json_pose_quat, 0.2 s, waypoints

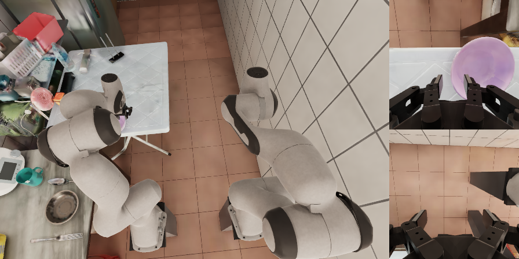R 319 -245 307, -5 -1 -100, -100 -3 5, 85. L 545 381 129, 1 14 -99, 0 99 14, 34. Camera -146 4 1164, 48 -3 -88, -10 -100 -2
{"right": {"position": [0.319, -0.245, 0.307], "rotation": [0.023, 0.716, -0.697, -0.013], "gripper": 0.085}, "left": {"position": [0.545, 0.381, 0.129], "rotation": [0.003, 0.000, 0.997, 0.071], "gripper": 0.034}}

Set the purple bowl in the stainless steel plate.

{"left": {"position": [0.551, 0.383, 0.128], "rotation": [-0.002, -0.001, 0.997, 0.075], "gripper": 0.035}}
